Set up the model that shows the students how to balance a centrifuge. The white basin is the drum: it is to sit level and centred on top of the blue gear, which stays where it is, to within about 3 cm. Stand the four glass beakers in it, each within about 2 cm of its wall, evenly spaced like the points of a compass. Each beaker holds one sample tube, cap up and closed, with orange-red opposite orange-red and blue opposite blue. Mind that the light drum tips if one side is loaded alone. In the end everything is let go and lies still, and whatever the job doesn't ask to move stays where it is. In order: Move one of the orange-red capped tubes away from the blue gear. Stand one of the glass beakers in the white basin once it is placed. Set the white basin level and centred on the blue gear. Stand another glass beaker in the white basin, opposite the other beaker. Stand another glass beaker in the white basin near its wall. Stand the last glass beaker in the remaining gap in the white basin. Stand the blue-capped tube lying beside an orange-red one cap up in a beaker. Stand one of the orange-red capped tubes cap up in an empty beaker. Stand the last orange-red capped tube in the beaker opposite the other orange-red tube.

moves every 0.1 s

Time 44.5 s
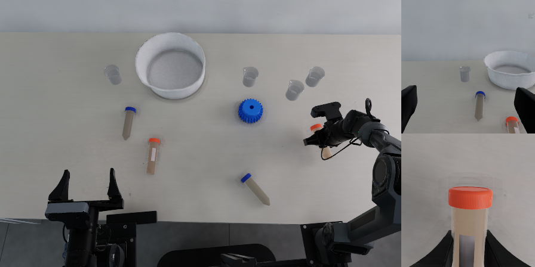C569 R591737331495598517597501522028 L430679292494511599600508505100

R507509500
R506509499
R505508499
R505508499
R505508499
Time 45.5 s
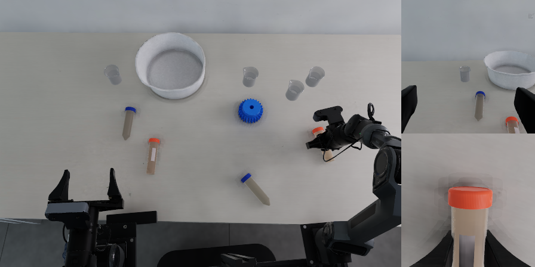C569 R594742331495598517597501523028 L430679292494511599600508505100

hold
R500501500500500499540 L500500500500500500460
R500501500500500499540 L500500500500500500460
R500501500500500500533 L500500500500500500465
R499501499500499500514 L500500500500500500484
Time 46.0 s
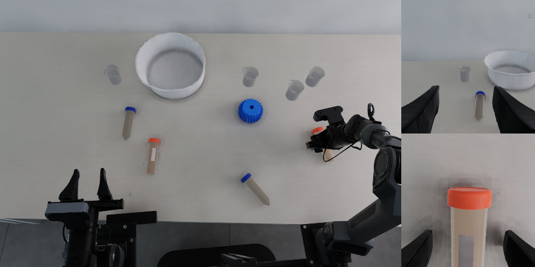C569 R594742331495598518597501523071 L430679292494511599600508505053

L500500500500500500495
hold
hold
hold
R499487500 L502506514496501497500
R499474499 L503511528492502493500
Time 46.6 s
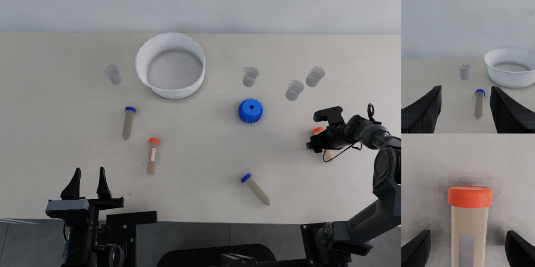C569 R594741330495598518597501523073 L430681294495515599600507504050

R498465499 L504512535491502491500
R491464507502497500500 L505511538491502490500
R484467515503494501500 L505510540491501490500
R479470519504493501500 L505509541491500490500
R476474523505492502500 L505509542491499490500
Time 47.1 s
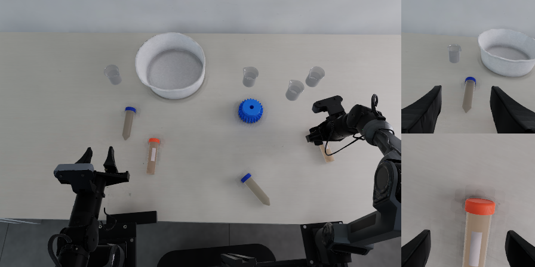C569 R590730335493598520595501530073 L432688310499533594600496502050

R473478526505492502500 L506510543491499490500
R472480527505492502500 L506510542491498490500
R470484527504492503500 L506511542490498490500
R470487526504492503500 L505512542489497491500
R470489526504492503500 L506514541489497491500
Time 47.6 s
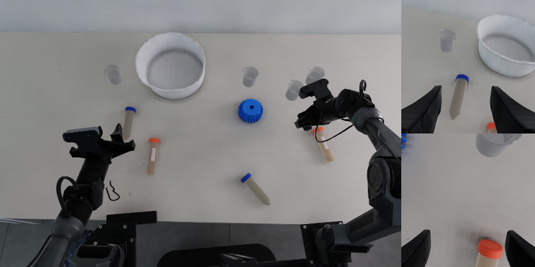C569 R579724347488596526591500541073 L434694327501549587599485507050

R470489527504493503500 L506516540488497491500
R469489528504493503500 L507517540488497491500
R469489527503493503500 L507516539488497491500
R469490527503493504500 L507517538487496490500
R469490527504493504500 L507517538487496490500
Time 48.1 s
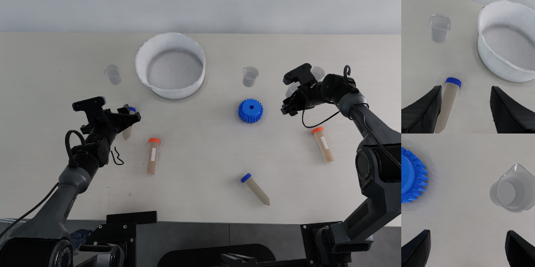C569 R568721359483594531587500550073 L437701344503563577596477515050

R470491526504494504500 L507517537487496490500
R469491527504494504500 L506517537487496491500
R468491528504494504500 L505517537487496492500
R469492527504494504500 L504517536487496492500
R469493527504494504500 L504517536487496492500
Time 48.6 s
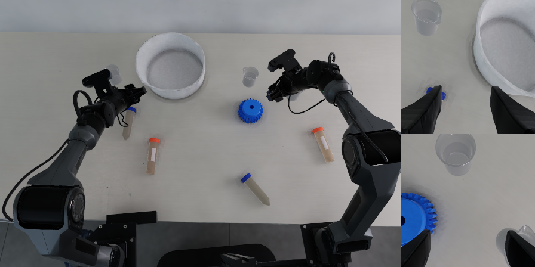C569 R556719372476591535582500557073 L440708361508576565592469525050

R469494527504494504500 L504517536487496491500
R470494525503495504500 L504516533487496491500
R479494517502496503500 L502511521491497493500
R482495513502497502500 L502509517492498494500
R484496512502497502500 L502508516493498495500
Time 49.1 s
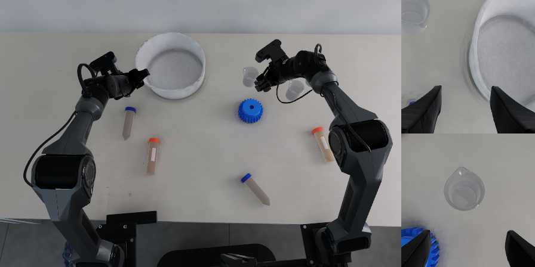C569 R547719381471588537579500561073 L442714372512584553589466532050

R485497512502498502500 L502507517494498495500
R486497511501498502500 L502507514494498496500
R487496509501498502500 L502505511495498496500
R489495507501498502500 L501504509496499496500
R491495506 L501503507496499497500
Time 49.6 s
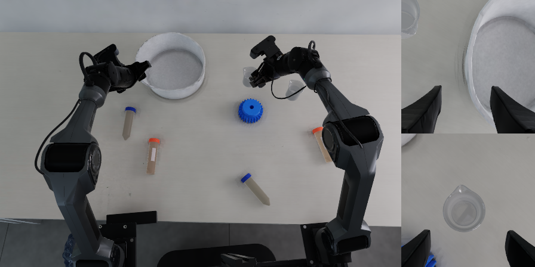C569 R543720385469587538578500563073 L443716378515586548587465535050

R491495506 L501503507497499497500
R491495506501498502500 L501503507497499497500
R491495505 L501503507497499497500
R494495503 L500502504498499498500
R495495501
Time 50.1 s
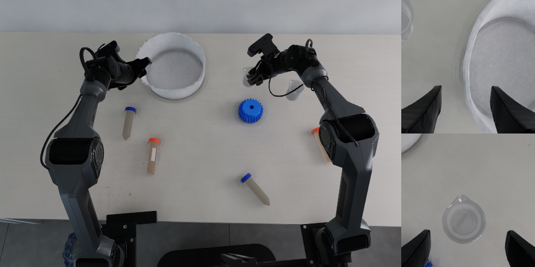C569 R542721387468587539577500564073 L443718381517588545586465536050

R496494500
R496494500
R497494500
R497494500
R497495500
R498497500
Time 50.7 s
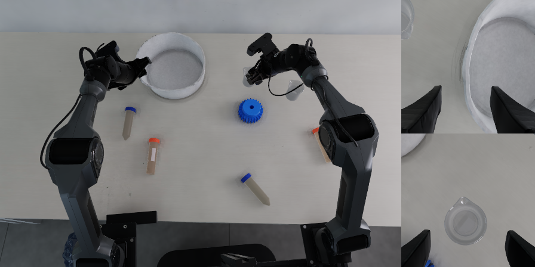C569 R541720387467586538577501564073 L443718381517588545586464537050

R499498500
hold
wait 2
R496507504 L501508507
R493514507 L502515512
R491519508 L503519514500499500500
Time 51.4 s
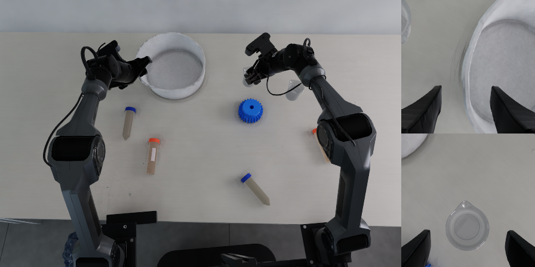C569 R539722388467586538576501565073 L443721383517588544585464538050

R494515506 L503514510
R496512507 L502510509
R497510508 L503508509
R497509509 L503508509
R497509508 L504507508
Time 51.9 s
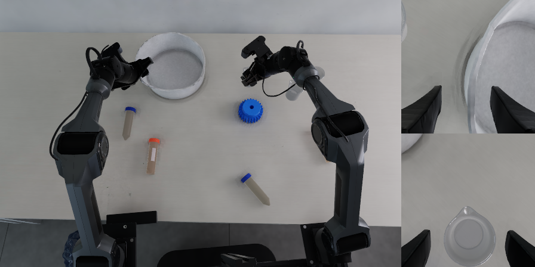C569 R537727390467587537576501565073 L443726385517588544584464540050

R497509507 L504506508
R497508507 L505505508
R497508507 L505506507
R498507506 L506505507
R499505505 L505503505
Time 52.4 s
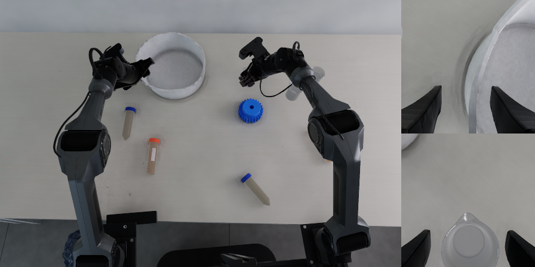C569 R536730391467587537575501566073 L444730387517588544584464540050

R500503504 L505500504
R500502504 L504498503
R500501504 L504498503
R500501504 L504498503
R500501503 L504498503
R500501502 L503498502
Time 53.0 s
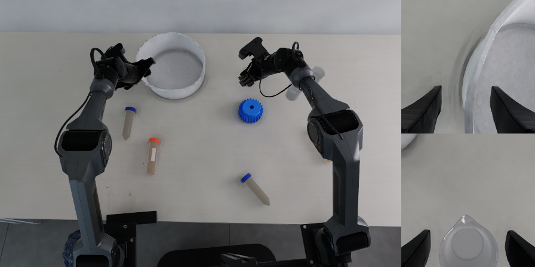C569 R536730392467586538576500565073 L445730388517588544584464539050

L502499501
hold
hold
hold
hold
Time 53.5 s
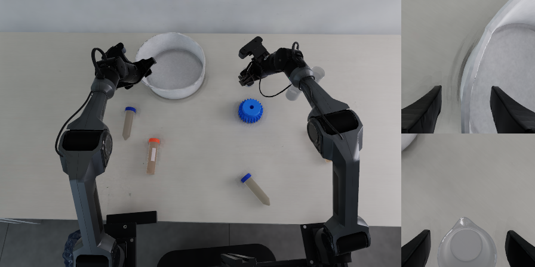C569 R536730392467586539576500565073 L445730388517588545585464539050

R501501499499500500469 L500500500500500500460
R500501499499500500469 L500500500500500500460
R500501500500500500483 L500500500500500500465
R500501500500500500491 L500500500500500500484
R501501500500500500491 L500500500500500500491
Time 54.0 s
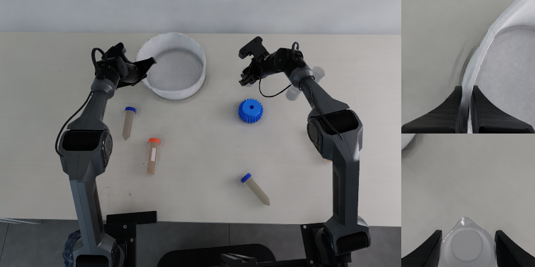C569 R536730392467586539576500565051 L445730388517588545585464539010

R500501500500500500491 L500500500500500500491
R500501500 L500500500500500500491
R503485497499499500490 L504483498500501500491
R506470496499498499490 L508465496500502500491
R513463491499495499490 L520461492500506500491
R521458490501493498490 L531460491501508500491
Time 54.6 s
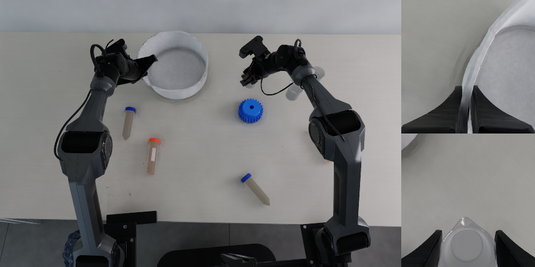C569 R537726389466588534574502567051 L448723387518588544586465536010

R527457491503491498490 L538466489501510500491
R521469493502493499490 L528478491500507500491
R522476490501493499490 L528483491500508500491
R525478486501492499490 L531485489500509500491
R530475483501491498490 L538484487501511500492
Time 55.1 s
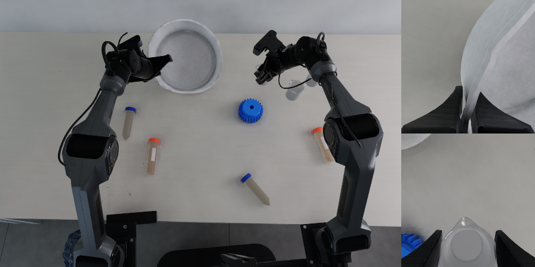C569 R546716385464588532567501574051 L461716383522588541590465526009

R524477488502493499490 L531486490501509500492
R524477488502493499490 L532488488500509499492
R526478486502493500490 L534491486499510499492
R531477483502492500490 L540489484500511499492
R524480487502494500490 L532490487500509499492
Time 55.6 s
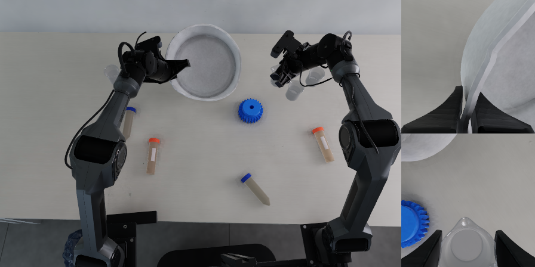C569 R556710380462588529560499580051 L475713378527588538593466513009

R524481487502494500490 L534490487500509499492
R526481484502493500490 L535491486499510499492
R531479481502492500490 L541490485500512499492
R524482486502494500490 L532490489500510498492
R524483486503494501490 L533493489500510498492
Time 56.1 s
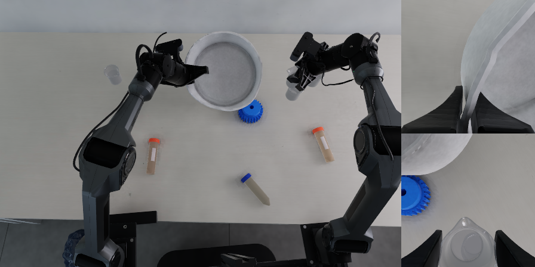C569 R566705375460587528554498584051 L488711373532588534594465500009

R526484484503494501490 L536495488500510499492
R529483482504493501490 L540497487500511499492
R524485485503495501490 L534499488499509499492
R520487486503496501490 L528501489499508499492
R517490487503496501490 L523502492499507499492
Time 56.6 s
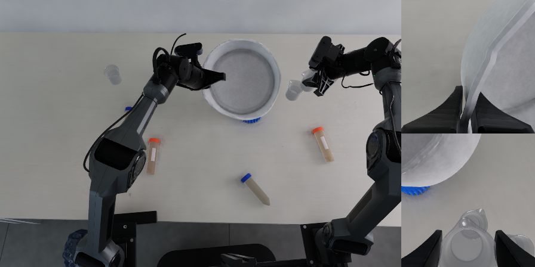C569 R576702370457586529549495587051 L501710368537588530593465488009

R516491488503497501490 L521502493499507499492
R514491490502497501490 L520501493499506499492
R512491491502498501490 L517500493499505499492
R509491492 L514500494499504499492
R508491492 L512500495499503499492
